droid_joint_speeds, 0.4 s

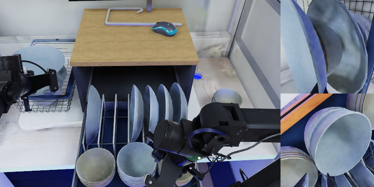R joints 86 62 64 -68 19 -64, 80 -70 156, 29 35 -89, 49 74 46, 22. L joints 5 64 58 -22 -1 89, 378 329 198, 84 7 -54, -53 -4 -84, 3. Camera -255 10 741, 71 -5 -70, -6 -100 1

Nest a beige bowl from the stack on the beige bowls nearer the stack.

[-1.25, -0.39, -0.06, -0.24, -0.32, -0.40, 0.74, -0.18, -0.02, 0.56, -0.74, -0.09, -0.51, 1.00]
